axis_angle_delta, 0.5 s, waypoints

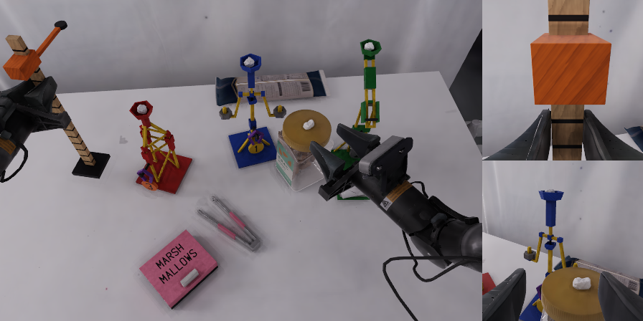R 385 -137 211, 83 56 -2, 56 -83 -1, 54. L 479 335 283, 97 -22 -2, -22 -97 1, 20. Camera 3 5 707, 58 1 -82, -4 -100 -4

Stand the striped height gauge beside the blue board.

right position: 0.0 0.0 0.0; gripper: 5.4
left position: -11.1 -4.5 2.2; rotation: -0.04 -0.43 -0.90 5.9; gripper: 0.9
